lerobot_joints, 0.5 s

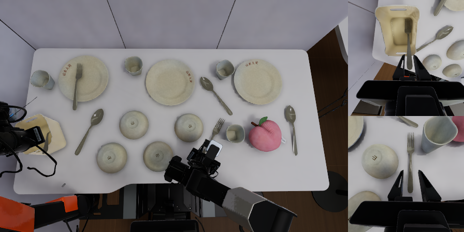R joints 65 107 -63 48 -42 95, 215 -144 56, 62 -34 -71, -49 -87 -1, 34. L joints 19 95 -95 81 2 -5, 225 417 158, 14 6 -99, 41 -91 0, 24. Camera 152 -2 850, 23 -2 -97, 1 -100 2
{"right_j1.pos": 64.7, "right_j2.pos": 106.7, "right_j3.pos": -63.1, "right_j4.pos": 48.0, "right_j5.pos": -42.0, "right_j6.pos": 94.5, "right_grip.pos": 36, "left_j1.pos": 19.0, "left_j2.pos": 95.3, "left_j3.pos": -95.4, "left_j4.pos": 80.7, "left_j5.pos": 2.3, "left_j6.pos": -5.4, "left_grip.pos": 25}

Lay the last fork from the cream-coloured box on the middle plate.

{"right_j1.pos": 61.7, "right_j2.pos": 107.8, "right_j3.pos": -55.9, "right_j4.pos": 37.3, "right_j5.pos": -41.7, "right_j6.pos": 90.8, "right_grip.pos": 36, "left_j1.pos": 19.0, "left_j2.pos": 94.9, "left_j3.pos": -83.9, "left_j4.pos": 70.4, "left_j5.pos": 2.7, "left_j6.pos": -8.4, "left_grip.pos": 25}
